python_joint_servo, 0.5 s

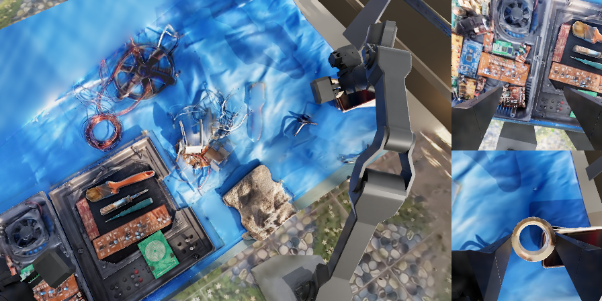R joints -40 136 124 -58 -11 -30, 433 -555 77, 38 -6 -92, -15 -99 1, 51. L joints 6 84 74 -67 0 -10, 296 262 155, 23 3 -97, 27 -96 4, 86. Camera 181 -87 777, 30 -15 -94, -45 -89 0
right.servo_j([-0.706, 2.369, 2.160, -1.018, -0.199, -0.526])
right.gripper.move(0.051)
left.servo_j([0.103, 1.463, 1.296, -1.170, 0.001, -0.174])
left.gripper.move(0.086)

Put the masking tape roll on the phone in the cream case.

right.servo_j([-0.852, 2.486, 2.325, -1.013, -0.159, -0.359])
right.gripper.move(0.034)
